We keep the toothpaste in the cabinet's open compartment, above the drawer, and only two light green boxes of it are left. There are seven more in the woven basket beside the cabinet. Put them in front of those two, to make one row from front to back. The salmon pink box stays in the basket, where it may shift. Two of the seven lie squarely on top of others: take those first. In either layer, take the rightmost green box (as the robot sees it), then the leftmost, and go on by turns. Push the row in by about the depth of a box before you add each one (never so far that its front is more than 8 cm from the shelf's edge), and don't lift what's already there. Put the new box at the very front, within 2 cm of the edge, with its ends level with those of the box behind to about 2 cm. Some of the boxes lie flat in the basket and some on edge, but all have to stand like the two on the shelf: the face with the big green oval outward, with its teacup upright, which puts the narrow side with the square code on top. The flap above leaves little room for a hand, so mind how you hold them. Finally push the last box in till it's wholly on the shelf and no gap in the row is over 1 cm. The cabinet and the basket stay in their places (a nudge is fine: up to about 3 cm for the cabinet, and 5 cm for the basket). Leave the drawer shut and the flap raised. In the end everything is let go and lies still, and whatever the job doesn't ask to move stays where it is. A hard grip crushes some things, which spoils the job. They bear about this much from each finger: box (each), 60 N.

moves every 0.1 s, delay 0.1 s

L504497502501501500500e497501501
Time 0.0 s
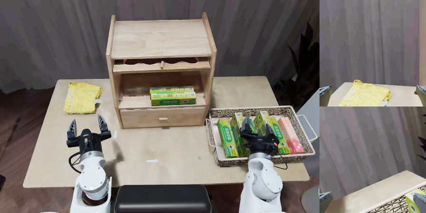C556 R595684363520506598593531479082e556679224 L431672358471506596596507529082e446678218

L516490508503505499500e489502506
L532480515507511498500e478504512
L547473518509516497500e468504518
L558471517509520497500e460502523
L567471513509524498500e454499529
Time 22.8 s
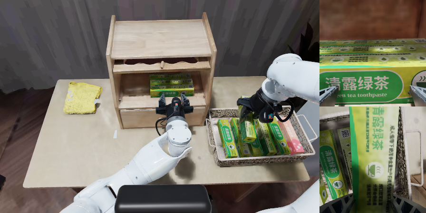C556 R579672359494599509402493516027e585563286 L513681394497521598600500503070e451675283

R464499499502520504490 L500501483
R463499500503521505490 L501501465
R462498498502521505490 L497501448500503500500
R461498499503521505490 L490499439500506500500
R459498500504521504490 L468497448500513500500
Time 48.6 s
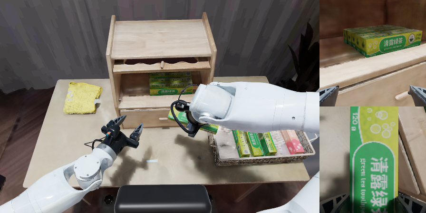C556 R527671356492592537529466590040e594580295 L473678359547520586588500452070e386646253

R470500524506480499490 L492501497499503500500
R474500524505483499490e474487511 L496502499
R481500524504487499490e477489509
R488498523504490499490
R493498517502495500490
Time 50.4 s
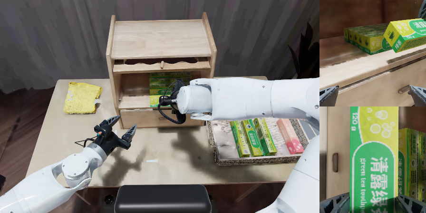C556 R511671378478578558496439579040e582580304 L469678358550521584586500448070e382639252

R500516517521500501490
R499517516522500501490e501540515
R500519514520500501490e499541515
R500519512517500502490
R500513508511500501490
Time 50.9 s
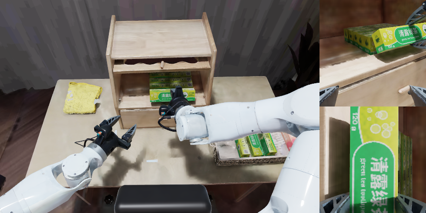C556 R511676388476548584497413549040e582595310 L469678358550521584586500448070e382639252

R500510503505500500490
R499502502
hold
hold
hold
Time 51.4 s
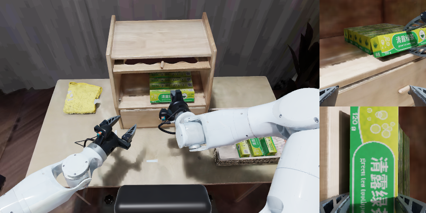C556 R511680390476542588498409542040e581601312 L469678358550521584586500448070e382639252

R500498500500500500514
R500498500500500500512
R500497500500500500508
hold
R501498491
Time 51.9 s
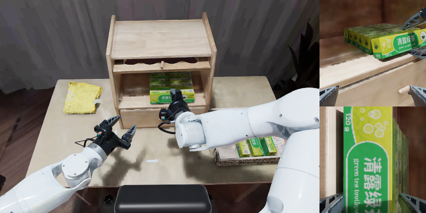C556 R511679390476541588498409542051e581601312 L469678358550521584586500448070e382639252

R502499482
R502499471
R502499464
R503501464
R505502466498499500500 L501500501
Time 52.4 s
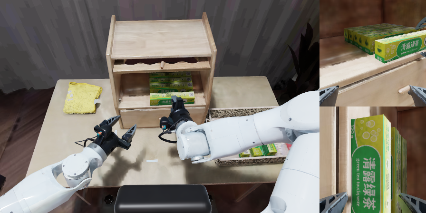C556 R511678378476540588497409541051e585601309 L469678358550521584586500448070e383640252

R514503477495496499500 L511501504500496500500
R520502488493494499500 L522501508501492500500
R537498496491490497500e524457468 L540501510501487499500
R547499495487485495500e528451456 L550502514500483499500
R565497498486482491494 L558502515500482498500
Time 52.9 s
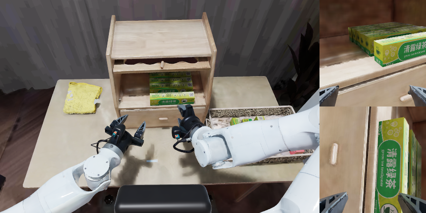C556 R520680368464553577488416552051e594591300 L480679362536521591593501463070e395656256

R573496500485480489494 L556503517500481499500
R580496502486480486500 L556506517500481500500
R580495503487479485500e506485476 L555506517500482500500
R580497503489478483500e501493492 L543507513500486500500
R578497506491478482500 L531506510499490501500
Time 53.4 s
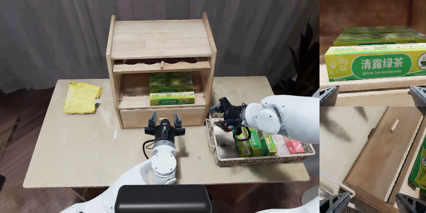C556 R554680364453579539447440559046e601576282 L507680370504520598600499497070e435680267

R576499505492477480500 L514505506499494501500
R576501505493476479500 L506501502
R574510504496475478500
R571519504498475479500e509530513
R563533502499478482500
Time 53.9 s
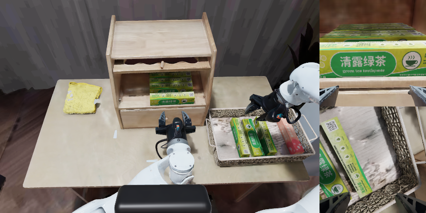C556 R593682365477597511408475529046e599580288 L513682371496521598600500504070e447681270

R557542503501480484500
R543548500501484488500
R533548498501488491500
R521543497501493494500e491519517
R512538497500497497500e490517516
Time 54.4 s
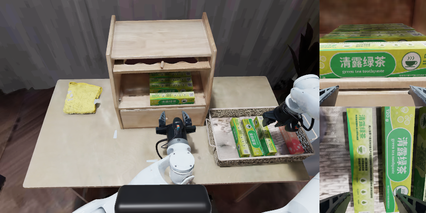C556 R617703366498600509400498498046e602595294 L513682372496521598600500504070e448681270

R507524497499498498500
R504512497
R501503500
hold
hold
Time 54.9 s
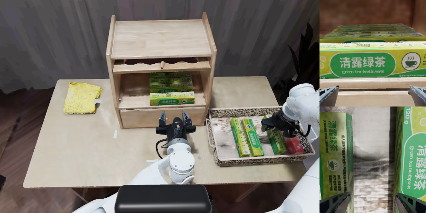C556 R619711366500600509400500496046e599599298 L513682372496521598600500504070e448681270

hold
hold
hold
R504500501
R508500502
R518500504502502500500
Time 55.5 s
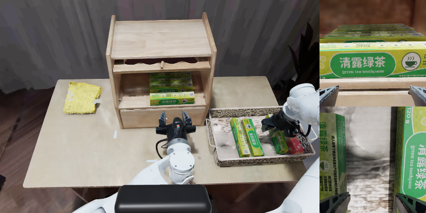C556 R620711366499600509400500496046e599600299 L513682372496521598600500504070e448681270

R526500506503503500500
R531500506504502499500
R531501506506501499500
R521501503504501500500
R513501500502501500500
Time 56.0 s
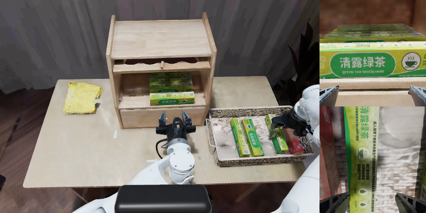C556 R631711369500599516400500498046e600605299 L513682372496521598600500504070e448681270

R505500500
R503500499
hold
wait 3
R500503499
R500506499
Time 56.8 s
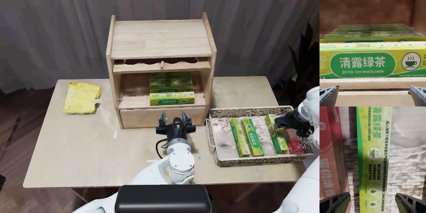C556 R634711370500598518400500498046e600607298 L513682372496521598600500504070e448681270

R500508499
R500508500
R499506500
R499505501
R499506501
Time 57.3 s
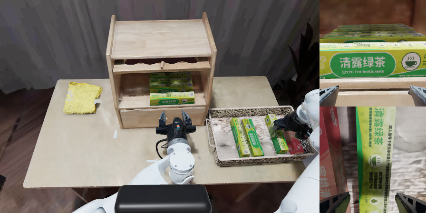C556 R634714369500598518400500498046e600609299 L513682372496521598600500504070e448681270

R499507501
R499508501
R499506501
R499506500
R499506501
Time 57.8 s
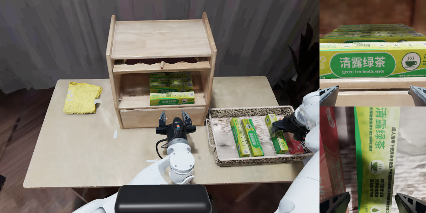C556 R634718369500598518400500498046e599612300 L513682372496521598600500504070e448681270

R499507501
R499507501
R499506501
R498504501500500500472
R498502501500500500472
